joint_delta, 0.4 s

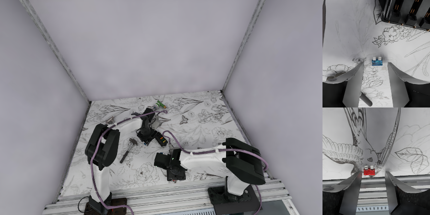R joints 67 99 55 -45 9 70, 99 -54 15, 15 -4 -99, -5 -100 4, 40. L joints -31 119 85 -47 2 16, 332 107 21, 10 -12 -99, -73 -68 1, 39. Camera -93 21 824, 66 -4 -75, -9 -100 -3

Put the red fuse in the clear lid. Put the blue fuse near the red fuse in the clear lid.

R501506497521500494495 L498506490513498496496
